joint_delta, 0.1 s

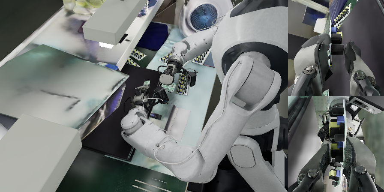R joints -65 -43 37 -91 -137 20 -51, 303 -24 161, 0 100 0, 1 0 100, 17. L joints 60 -53 -39 -83 125 -3 48, 382 23 154, 15 -98 -10, -44 2 -90, 16. Camera 90 878 1044, 23 -66 -72, -94 -33 0

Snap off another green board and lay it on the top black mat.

R500500500500500500500483 L497509485489495473446484
